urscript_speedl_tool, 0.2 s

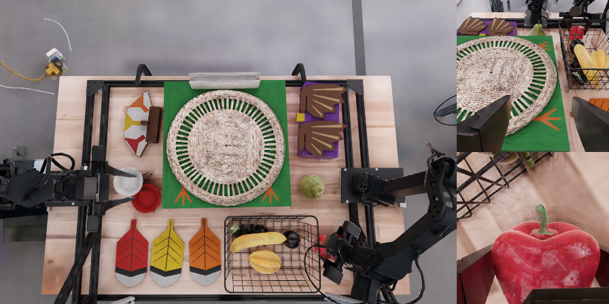R 321 880 -192, -35 94 -1, 51 20 84, 65. L -225 614 -1, 87 49 0, 0 1 -100, 45. Camera 920, 1 99 13, 100 -1 0

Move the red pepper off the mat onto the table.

speedl(in_tool([0.001, -0.002, 0.000, 0.00, 0.01, -0.03]), a=5) # right
rq_move(159) # right
speedl(in_tool([0.000, 0.000, 0.000, 0.00, 0.00, 0.00]), a=5) # left
rq_move(108) # left
